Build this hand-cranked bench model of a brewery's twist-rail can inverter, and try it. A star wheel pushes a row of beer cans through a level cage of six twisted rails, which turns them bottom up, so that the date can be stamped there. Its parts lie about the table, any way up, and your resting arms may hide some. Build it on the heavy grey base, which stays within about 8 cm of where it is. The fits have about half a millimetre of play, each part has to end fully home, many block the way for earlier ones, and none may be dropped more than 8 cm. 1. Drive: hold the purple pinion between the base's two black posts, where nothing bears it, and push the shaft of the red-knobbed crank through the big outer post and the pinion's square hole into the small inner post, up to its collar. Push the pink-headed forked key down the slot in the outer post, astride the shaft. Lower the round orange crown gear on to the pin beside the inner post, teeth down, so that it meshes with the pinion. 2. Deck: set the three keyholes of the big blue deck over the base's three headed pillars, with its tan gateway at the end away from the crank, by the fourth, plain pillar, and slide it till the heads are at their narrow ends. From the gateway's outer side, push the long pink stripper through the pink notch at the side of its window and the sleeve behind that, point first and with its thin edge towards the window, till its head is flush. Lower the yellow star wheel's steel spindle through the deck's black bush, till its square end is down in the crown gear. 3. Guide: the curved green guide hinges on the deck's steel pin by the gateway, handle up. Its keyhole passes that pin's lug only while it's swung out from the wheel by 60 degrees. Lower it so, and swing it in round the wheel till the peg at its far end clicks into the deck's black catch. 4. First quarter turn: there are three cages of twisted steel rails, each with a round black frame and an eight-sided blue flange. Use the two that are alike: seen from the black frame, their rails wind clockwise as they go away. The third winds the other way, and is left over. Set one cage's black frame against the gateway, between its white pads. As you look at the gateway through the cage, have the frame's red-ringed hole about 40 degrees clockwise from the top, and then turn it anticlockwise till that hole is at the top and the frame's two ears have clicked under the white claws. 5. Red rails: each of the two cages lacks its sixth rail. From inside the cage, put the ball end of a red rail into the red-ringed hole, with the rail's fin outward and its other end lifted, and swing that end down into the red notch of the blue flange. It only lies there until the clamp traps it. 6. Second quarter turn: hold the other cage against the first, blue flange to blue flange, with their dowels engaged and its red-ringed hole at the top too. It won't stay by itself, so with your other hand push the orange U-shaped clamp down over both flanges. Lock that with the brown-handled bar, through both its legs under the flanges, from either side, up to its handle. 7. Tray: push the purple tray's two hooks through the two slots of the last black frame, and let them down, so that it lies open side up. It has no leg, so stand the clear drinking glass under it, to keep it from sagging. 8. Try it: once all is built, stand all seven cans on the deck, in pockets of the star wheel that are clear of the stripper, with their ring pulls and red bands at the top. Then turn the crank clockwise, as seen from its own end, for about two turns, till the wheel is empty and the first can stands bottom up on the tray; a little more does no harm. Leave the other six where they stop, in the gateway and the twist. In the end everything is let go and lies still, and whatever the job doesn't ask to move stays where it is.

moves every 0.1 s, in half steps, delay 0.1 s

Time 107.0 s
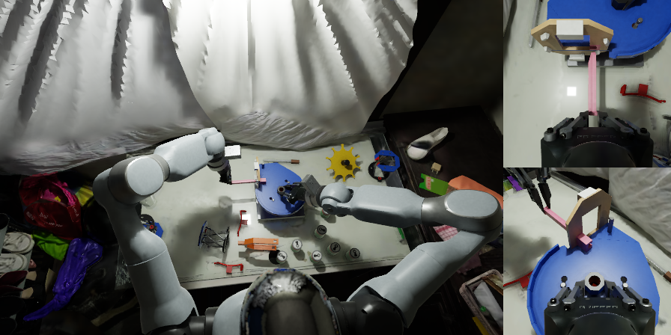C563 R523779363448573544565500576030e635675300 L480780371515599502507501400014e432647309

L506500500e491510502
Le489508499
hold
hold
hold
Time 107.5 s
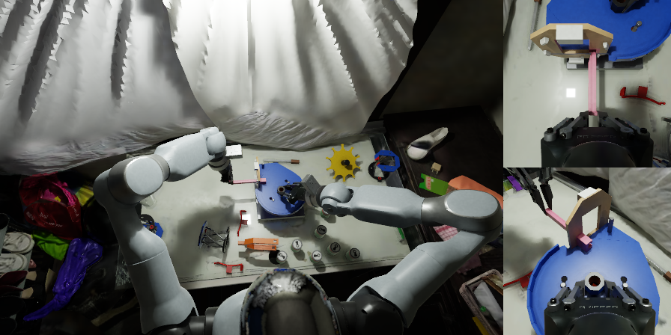C563 R523779363448573544565500576030e635675300 L481780371515599501506500400014e431648309

hold
hold
L500500503
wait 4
L504500499
L507500499
L510500499
L510500499
L511500501
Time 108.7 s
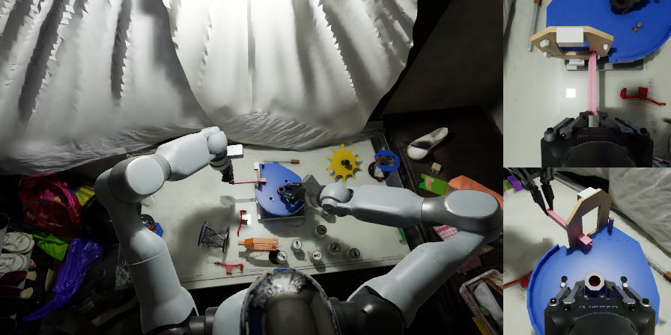C563 R523779363448573544565500576030e635675300 L482780371515599501506500400014e432649310

L514500501
L515500503e494506502
L511498501e493506501
L511498501
L514500501
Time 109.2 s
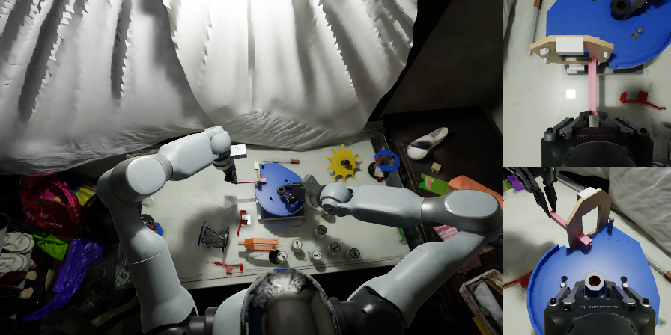C563 R523779363448573544565500576030e635675300 L485780372515599501506501400014e432649310

L517500501
L511500501
L510500499
L513500500
L516500500
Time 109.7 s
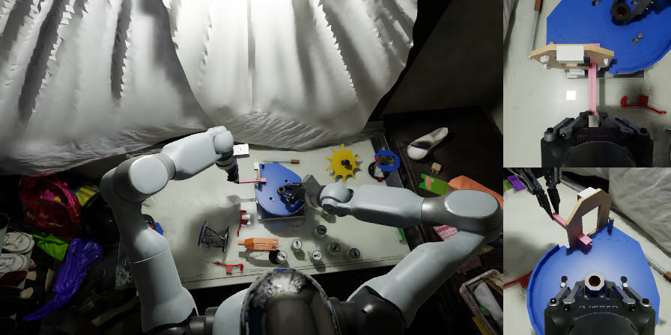C563 R523779363448573544565500576030e635675300 L488780372515599502506501400014e433650311

L516500500
L516500500
L516500500
L516500500
L516500500
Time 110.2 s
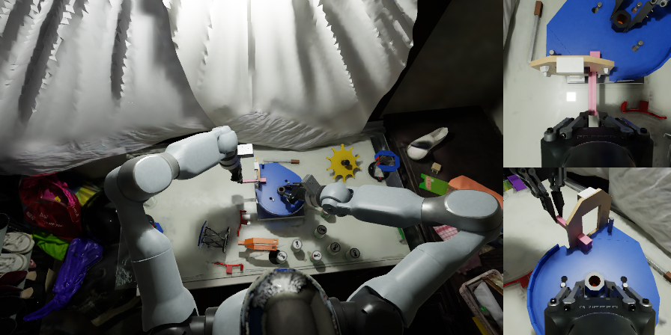C563 R523779363448573544565500576030e635675300 L491780372515599502506501400014e435650312

L516500500
L516500500
L516500500
L516500500
L516500500
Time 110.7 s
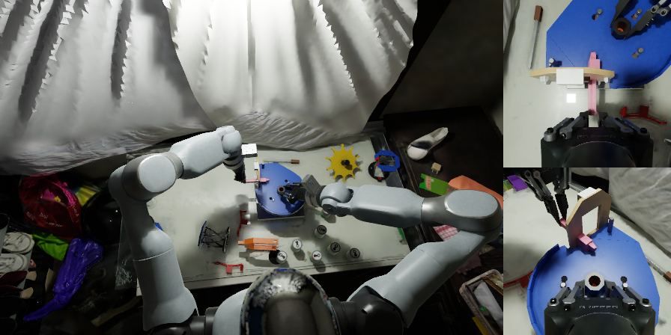C563 R523779363448573544565500576030e635675300 L494780372515599502506501400014e437651313

L517500501e498506501
L517500501e498506501
L514498501
L511498501
L514500501
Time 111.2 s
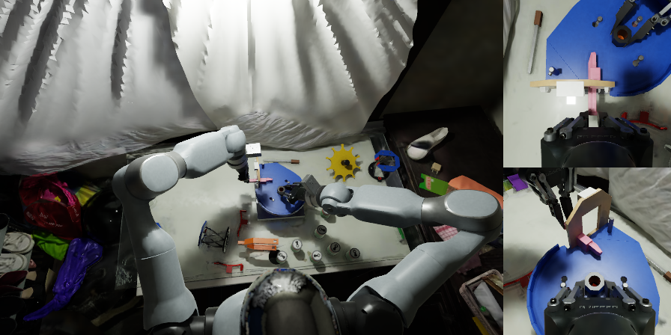C563 R523779363448573544565500576030e635675300 L497780373515599502506501400014e438652314

L516500500
L516498500
L516498500
L511500501
L506500500
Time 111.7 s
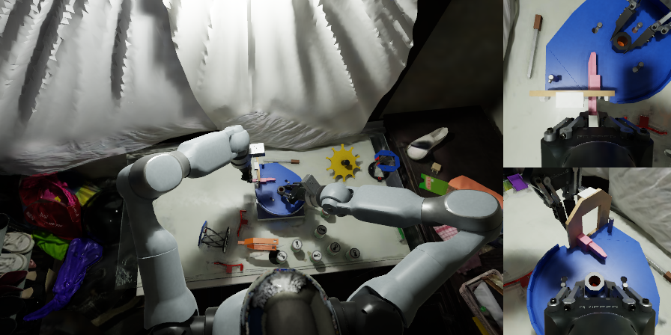C563 R523779363448573544565500576030e635675300 L500780373515599502506501400014e440652314

L503498500
hold
L503500500502500499514
L503500500502500499508
L503498497500500497505
hold
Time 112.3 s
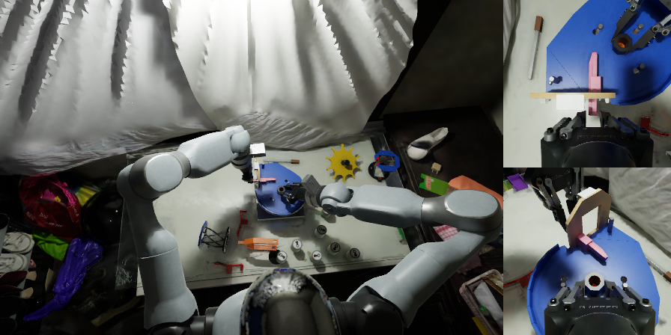C563 R523779363448573544565500576030e635675300 L500780373516599502506501400021e440652314

hold
hold
L497480500499498493500
L492464499501498486500
L487472500502498475479
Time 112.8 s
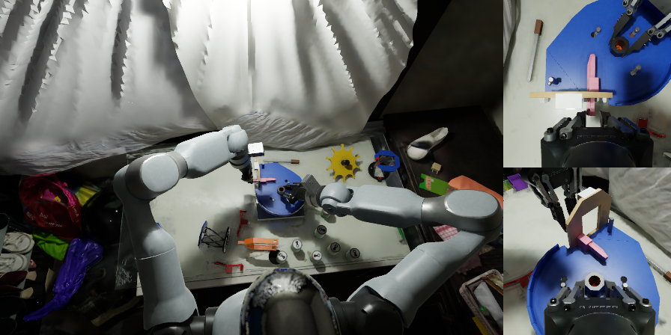C563 R523779363448573544565500576030e635675300 L500778373520598502507501400021e436652313

L493492495501500467479
L489506493500498466488
L491504492502498465500
L490506495502498465500
L490510495500500466500
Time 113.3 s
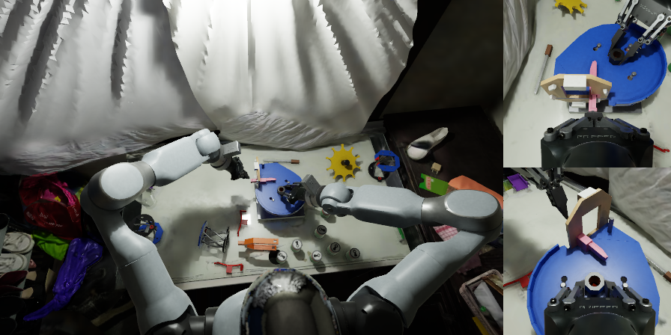C563 R523779363448573544565500576030e635675300 L498774373551586505509501400000e417658307

L493516495499500474500
L492516499500498484500e468538493
L497514500501500489500
L496514501501500489500
L496514501501498489500
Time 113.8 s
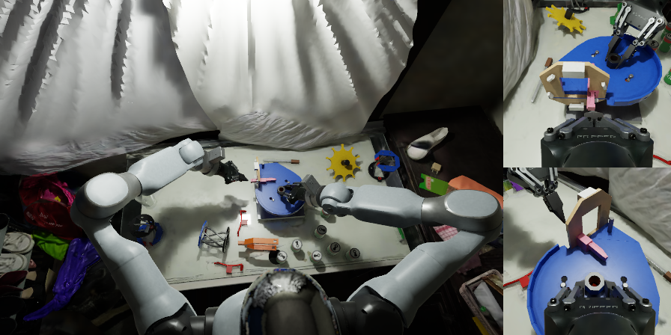C563 R523779363448573544565500576030e635675300 L498777372564577505508500400000e408667305

L493514501501498489500
L496508501499500493500
L497504500
hold
hold
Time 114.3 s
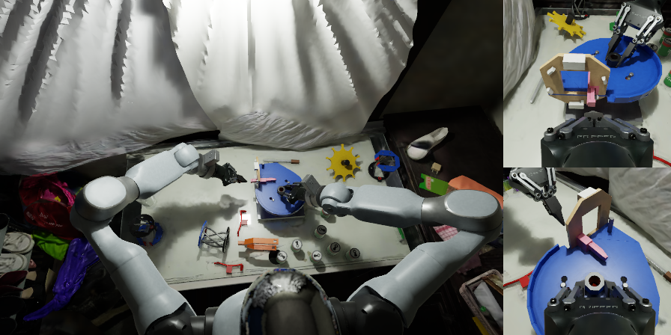C563 R523779363448573544565500576030e635675300 L497779372569573506509499400000e405671305

hold
L507500502
L511500501
L510500502
L508502501
L511502501
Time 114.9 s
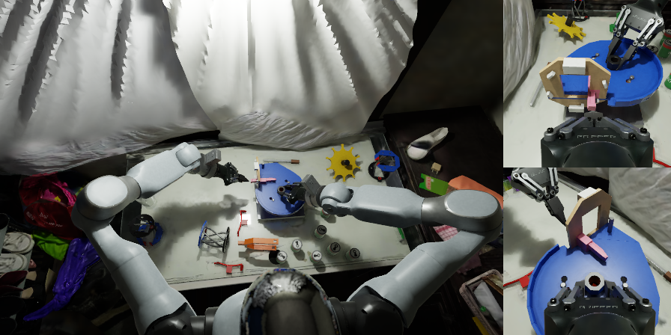C563 R523779363448573544565500576030e635675300 L499779373569572506509499400000e406671305

L511502501
L511502501
L511502501
L510502499
L510502499
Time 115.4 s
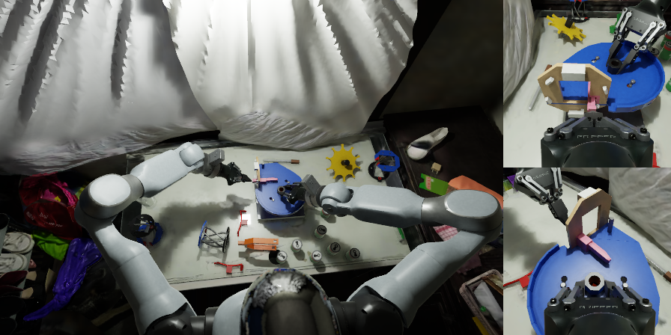C563 R523779363448573544565500576030e635675300 L502779373569572506509500400000e408671307

L511502501
L512502498
L510502499
L511502501
L513502500
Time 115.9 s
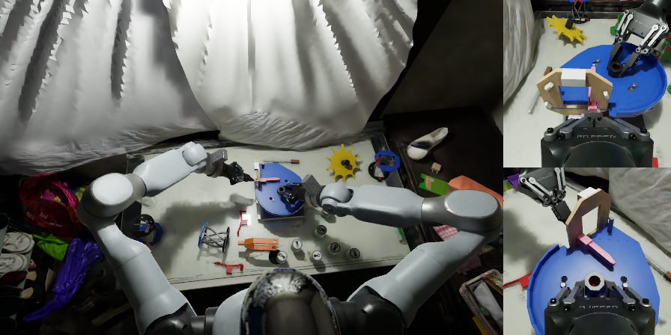C563 R523779363448573544565500576030e635675300 L505779373569572506509499400000e409671307

L510502499
L510502502
L510502499
L508502501
L506502500
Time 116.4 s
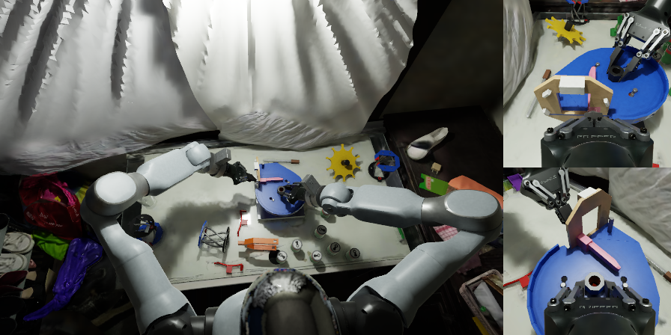C563 R523779363448573544565500576030e635675300 L507779373569572506509499400000e410671308

L507502499
L508500501
L510498499
L513496500
L500500500
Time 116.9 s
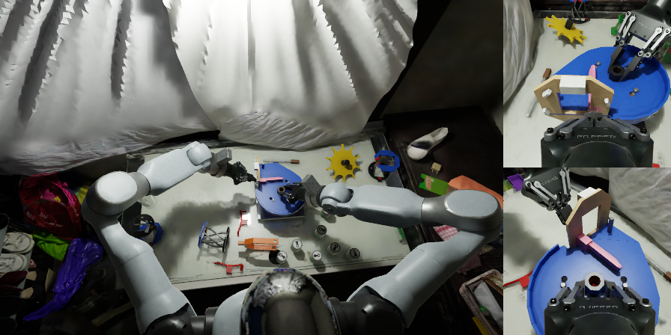C563 R523779363448573544565500576030e635675300 L507779374568573506509499400000e411671309

hold
hold
hold
hold
R500500500500500500514
R500500500500500500510
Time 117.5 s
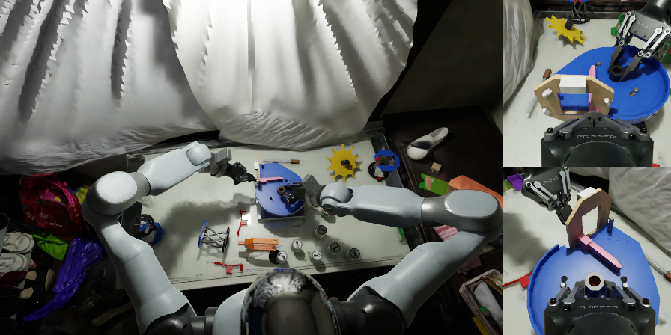C563 R523779363448573544565500576031e635675300 L507779374569573506509499400000e411672309

R498500501500500500508
hold
hold
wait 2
R515480487 L469500497
R529460475 L441500495
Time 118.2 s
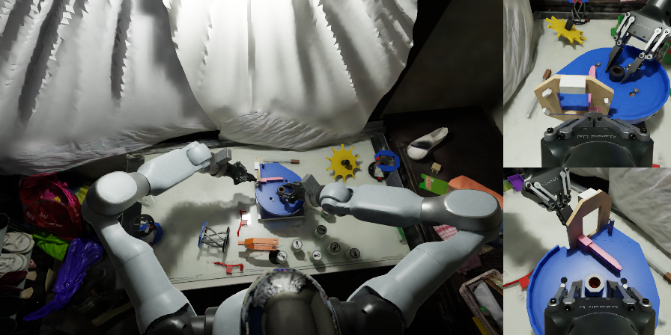C563 R524778363449573544566500575039e636675298 L506779373569572505508499400000e410672308

R548460488500504500500 L450504500
R559470505498508501500 L483504501
R550482510498508501500
R551490520500508500500
R559496529500510500500
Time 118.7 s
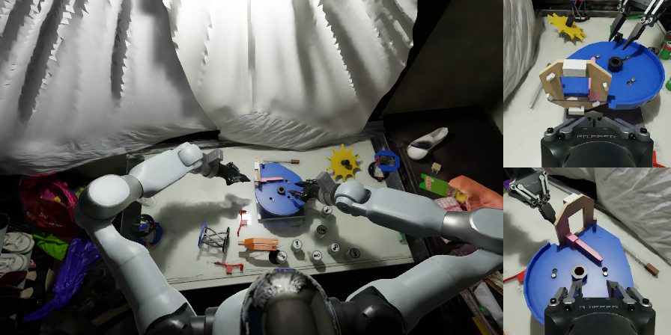C563 R535771363450573546569501572039e643674286 L500779373569572505509499400000e407672306

R568498537500512500500
R568502534497512500500
R568504534497512500500
R568504534500512500500
R568508534500512500500
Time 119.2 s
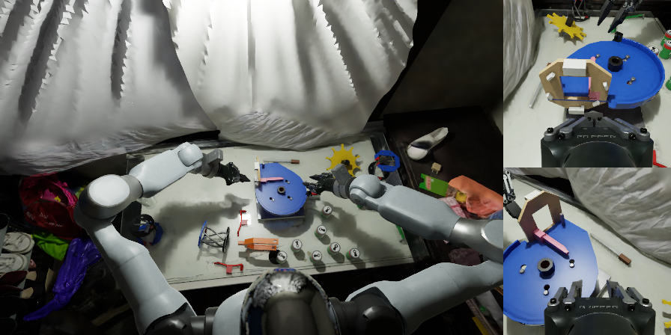C563 R551771372455574550576502566039e647676280 L500779373569572505509499400000e407672306

R568512534499512498500e504498489
R568512534499512498500e502494493
R568512534500512500500
R568514534500512500500
R567518533499512498500
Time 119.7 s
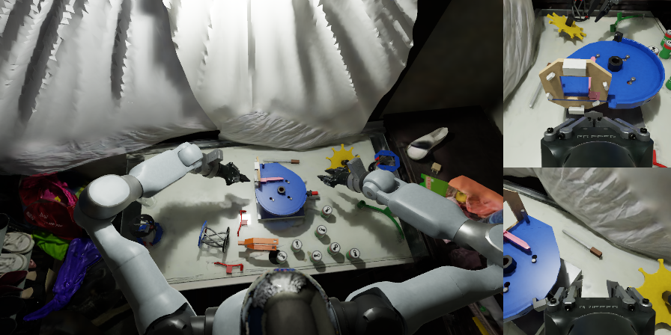C563 R567773381460574554582502557039e648676277 L500779373569572505509499400000e407672306

R565522531497512500500
R565524531497512500500
R567524530499512498500
R564526530499510498500
R563530528499510498500
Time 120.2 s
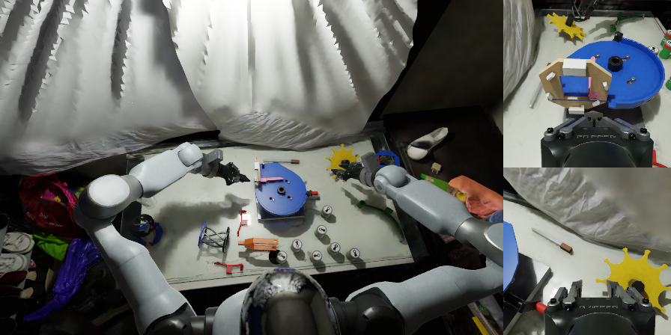C563 R583778390466575558587502549039e648677277 L500779373569572505509499400000e407671306

R560530528499510498500
R539522515499506498500
R532518513499504498500
R527516511500504500500
R530516511499506498500
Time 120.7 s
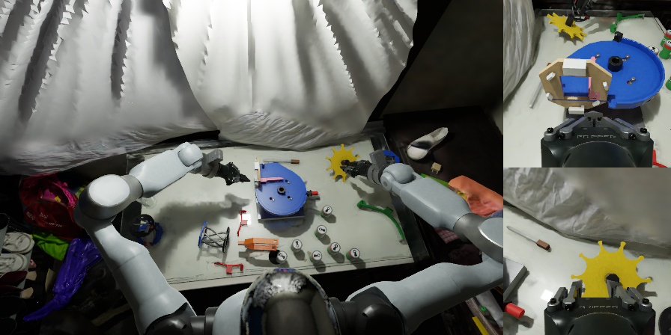C563 R595783397471575560590501543039e647678280 L500779373569572505509499400000e407671306

R522516508
R519512507
R515510506498502501500
R514510504
R510508502500502500500
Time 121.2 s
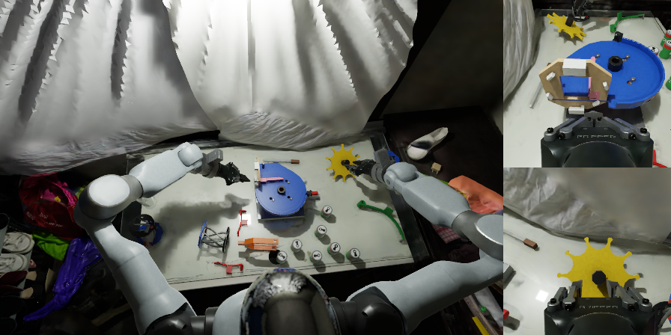C563 R600786399473575560591501540039e646679282 L500779373569572505509499400000e407671306

R511506504
R510508502
R508506504500502500500
R503504500
hold
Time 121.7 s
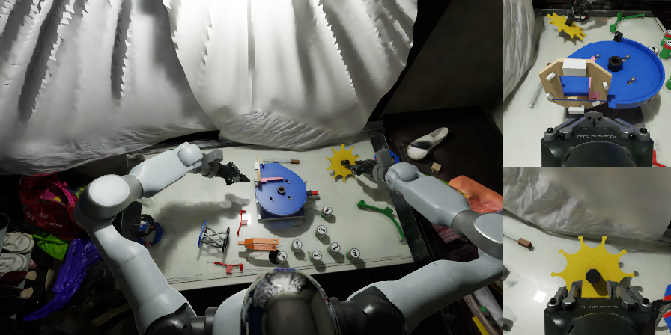C563 R602787400474575561592501539039e646679284 L500779373569572505509499400000e407671306

hold
hold
R492516509497500500500
R489526517
R490524516
R496522514497500500500
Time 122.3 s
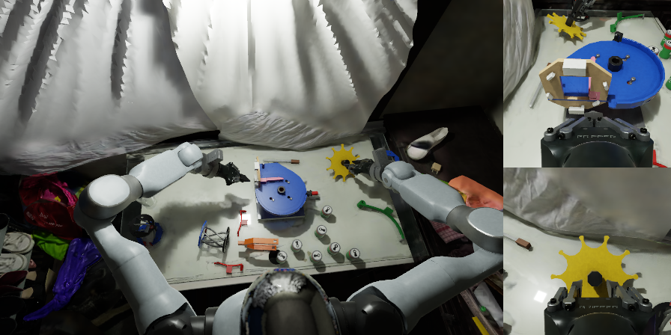C563 R600790402474576560592501539039e644679288 L500779373569572505509499400000e407671306

R498520513
R496514511
R496512508
R495512507
R495510507
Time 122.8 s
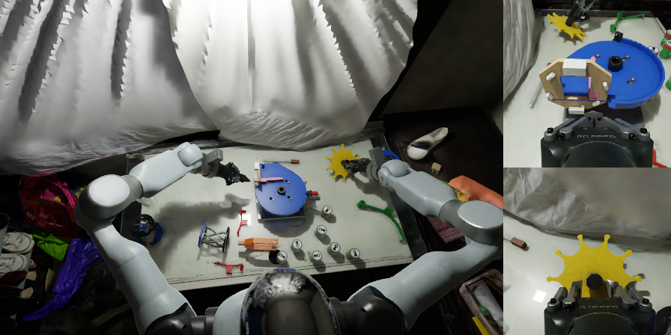C563 R599794405474576559592501539039e641680292 L500779373569572505509499400000e407671306

R498508504
R498506504
R497508505
R498506504
hold
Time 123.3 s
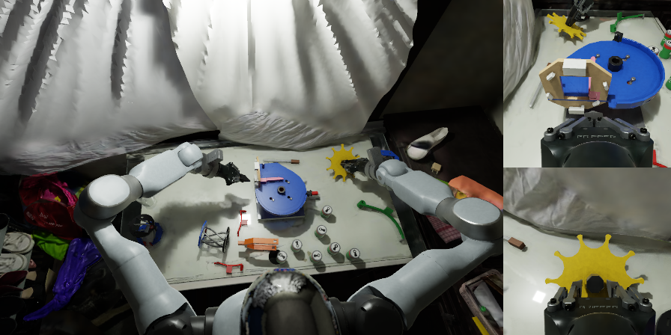C563 R599796406474577559592501539039e640681294 L500779373569572505509499400000e407671306

R500500500500500500461
R499500498500500500461
R499500498500500500473
R499500498500500500475
R499500498500498500475
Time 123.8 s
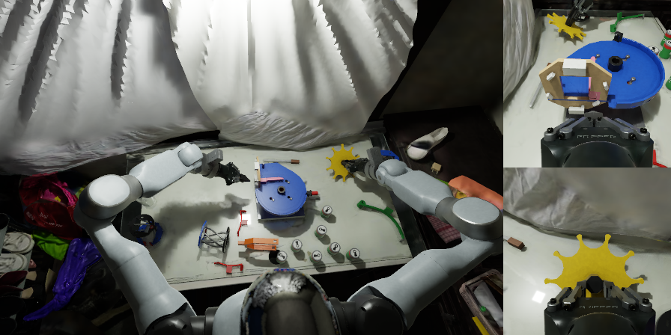C563 R599796406474576559592501539026e640681294 L500779373569572505509499400000e407671306

R499500498500498500475
hold
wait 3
R499472498
R496442498
R465420490499484496490
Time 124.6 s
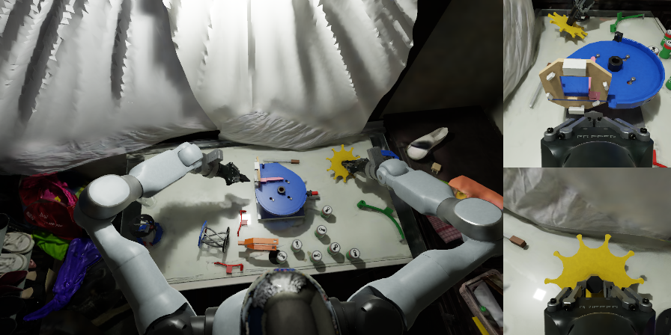C563 R599793405474577558592501539026e640680293 L500779373569572505509499400000e407671306

R438418473497470490490
R422420466495466491490
R421424465494464490490
R422432464495464488490
R421434465497464487490
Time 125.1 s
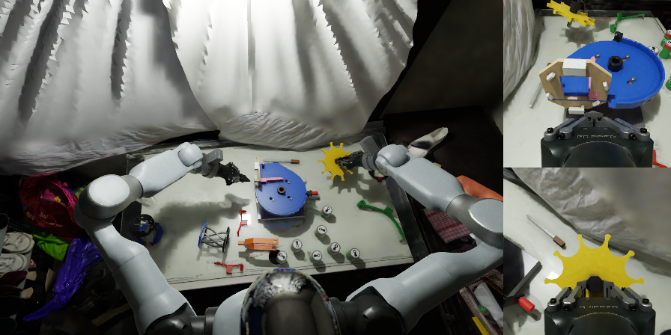C563 R584776396467583546578496562026e640669289 L500779373569572505509499400000e407671306

R429448466495466488490
R435456469497470490490e463440518
R454470476496478493490e463444518
R451472473495476491490
R447470471495472488490
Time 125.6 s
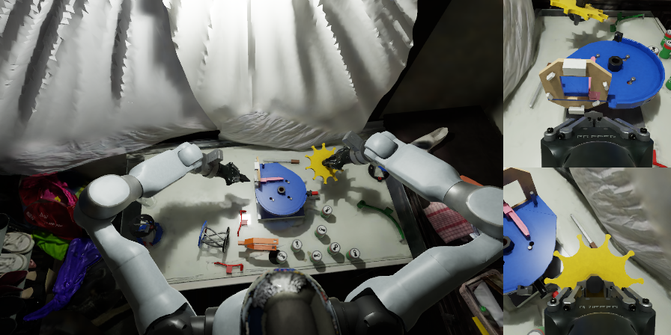C563 R567765386465588532557493582026e632656293 L500779373569572505509499400000e407671306

R451474476498476491490
R449476477498476491490
R444476471495472491490e443446522
R448476479496478493490e443448519
R455482478497478490490
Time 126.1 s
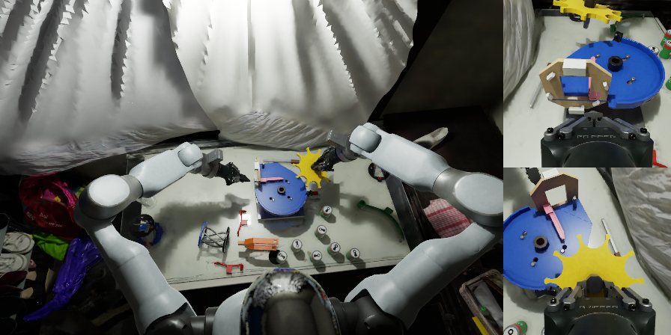C563 R554759378466592520536493593026e622647298 L500779373569572505509499400000e407671306

R447486469495472488490
R452484478498476491490
R448486479498476494490
R443492470495472491490e439470520
R449492477496478493490e443472516
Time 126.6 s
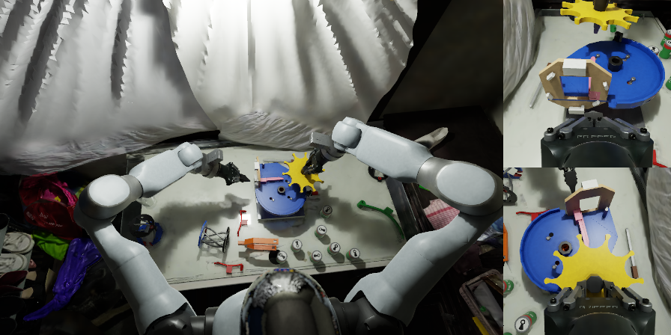C563 R544758370470595510516495599026e612640302 L500779373569572505509499400000e407671306

R456498479498480491490
R456500479498478491490
R451502476496476493490
R471500488499486496490
R477500491499490496490
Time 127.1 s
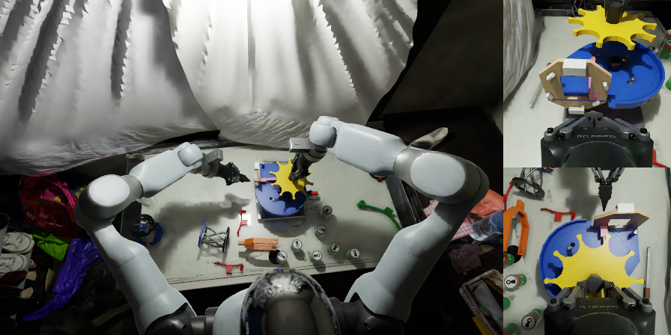C563 R533758363475597502496497600026e600636306 L500779373569572505509499400000e407671306

R475502489499490496490
R473500489497488497490
R479500491497490497490
R483500496500494497490
R485500494499494498490
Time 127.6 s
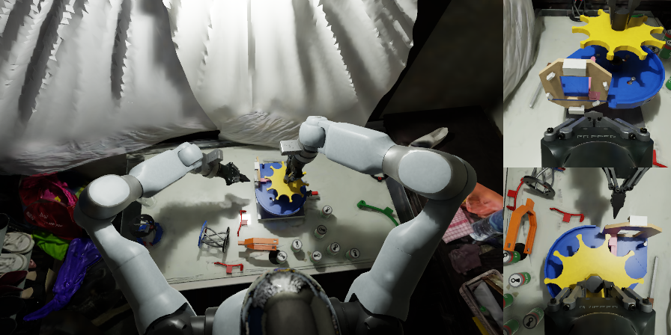C563 R529758361479598498488499599026e594635308 L500779373569572505509499400000e407671306

R486500493499494498490
R485500494500494500490
R485500494502494499490
R489502496
R492500496e504508507
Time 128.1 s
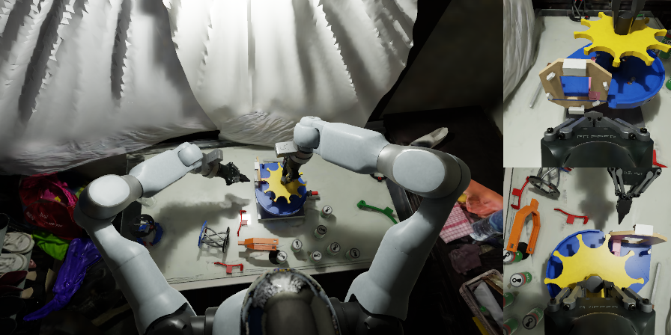C563 R526759359481598497483500598026e592635309 L500779373569572505509499400000e407671306

Re507510505
R496500498
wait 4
R500504500
R500510500
R500512500
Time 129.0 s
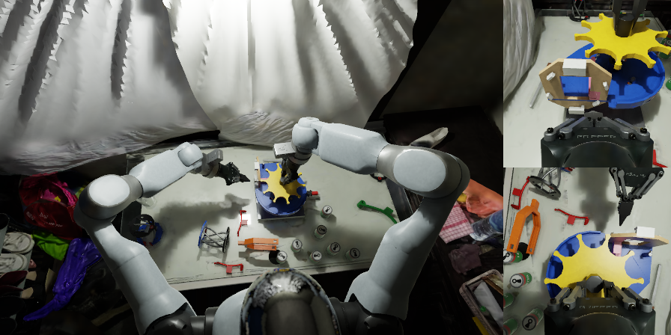C563 R526760359480598497483500598026e592636310 L500779373569572505509499400000e407671306

R500512500499502498490
R500508500
hold
hold
hold
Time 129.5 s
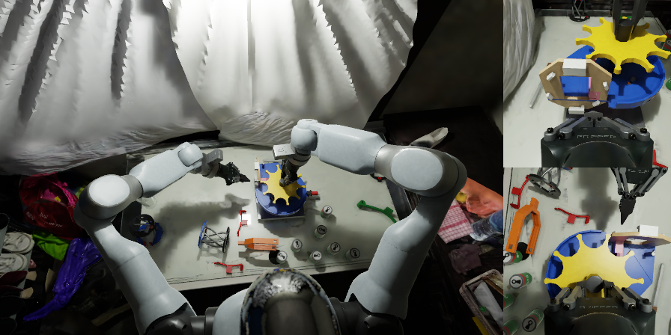C563 R526761358481598496483501599026e592637311 L500779373569572505509499400000e407671306

R501500504
R502500506
hold
hold
hold
hold
R500500497
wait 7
R502502499
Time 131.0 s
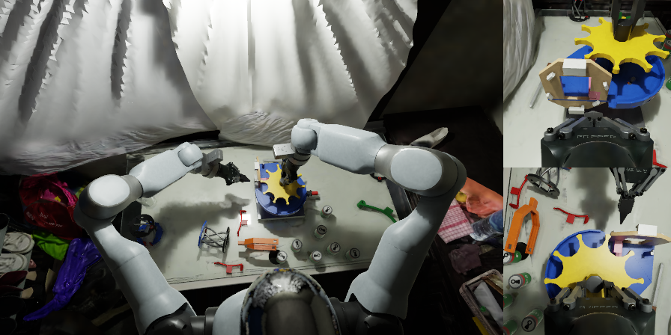C563 R526761359481598496483500599026e592637311 L500779373569572505509499400000e407671306

R500506497
R500508500
R500510500
R500514500
R500514500
R502514499
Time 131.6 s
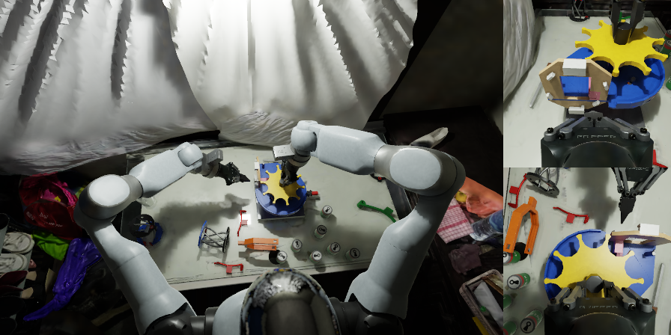C563 R526764359481598497483500599026e592638312 L500779373569572505509499400000e407671306

R500514500
R500514500
R500512500
R500512500
R500514500
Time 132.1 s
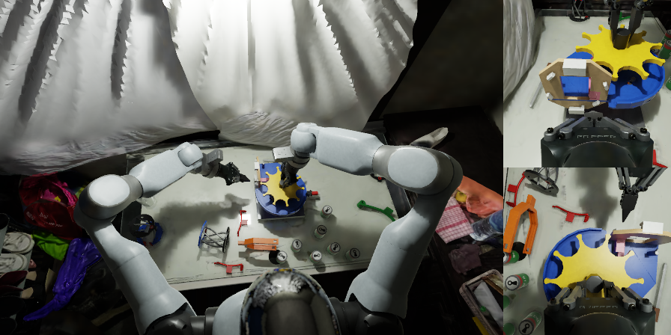C563 R526766359481598497484500599026e592639313 L500779373569572505509499400000e407671306

R500514500e506514508
R500514500e506514508
R500514500
R500512500
R498512501
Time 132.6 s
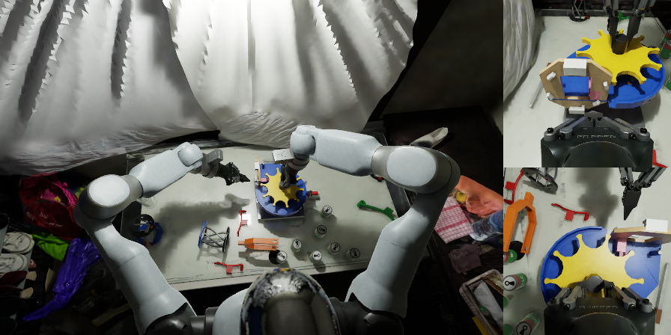C563 R526769359481598496483500599026e592642314 L500779373569572505509499400000e407671306

R498512501
R500512500
R500510500
R500508500
R500506500
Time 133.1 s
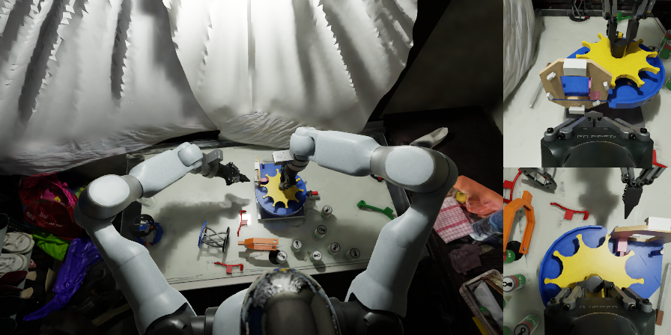C563 R526771359481598496484500599026e592643315 L500779373569572505509499400000e407671306

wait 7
R500504500502500499514 L487502488506514508520
R500504500502500499508 L474504475512528514520
R506482500500498500505 L473502471513534512516
R510460499 L471506469513534512505
R533462501503496497500 L470506470514534514500
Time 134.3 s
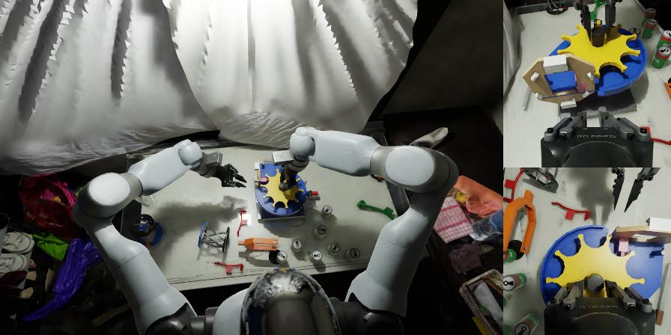C563 R526769358481598496483500598033e593642314 L495780368563578499489508401019e408668306

R554476499505492496500 L471504469513534512500
R569496489503490495511 L474504469512532511500
R573508488505490496511 L474506472510528512500
R559510487503490497508e541504481 L482504479508522509500
R558514488503490495500e541508484 L485502479508520506500e495494494
